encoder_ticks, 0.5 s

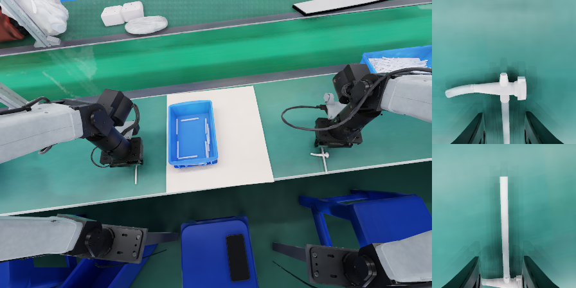R joints 7 104 64 -50 0 8, 310 -272 24, 1 0 -100, -2 -100 0, 33. L joints -7 88 44 -48 0 -19, 218 282 13, -3 0 -100, 21 -98 -1, 32. Camera 49 -4 556, 41 8 -91, 9 -100 -5
2127,3228,2776,1483,2047,2134,33,1969,3045,2543,1505,2048,1833,32

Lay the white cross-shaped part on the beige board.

2125,3249,2763,1496,2046,2126,32,1971,3054,2534,1528,2046,1824,32
